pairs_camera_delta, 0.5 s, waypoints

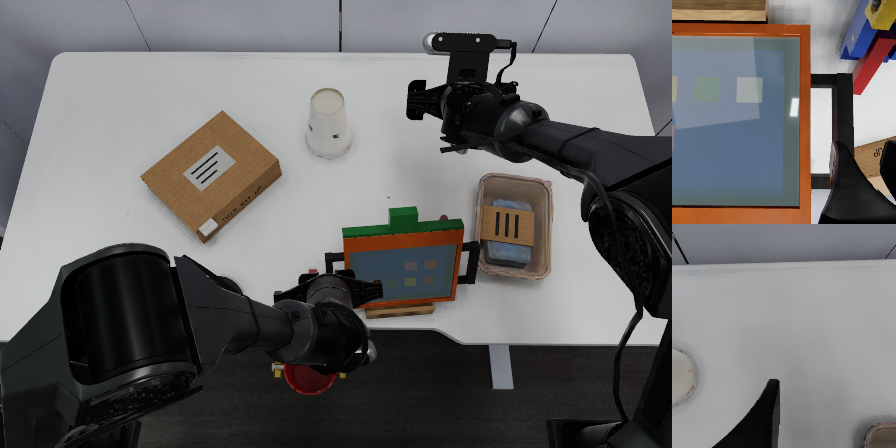R 181 -187 773, 15 -31 94, 99 8 -13, 91. L -13 84 772, -4 -17 99, -99 10 -2, 20. Camera 857, -1 -39 -92

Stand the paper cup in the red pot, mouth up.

R: position x=-75 y=-1 z=+27 rotation rx=+1.5 ry=-5.5 rz=-7.9 grip=+1 | L: position x=+2 y=+6 z=-14 rotation rx=-0.8 ry=-0.1 rz=+1.1 grip=+1
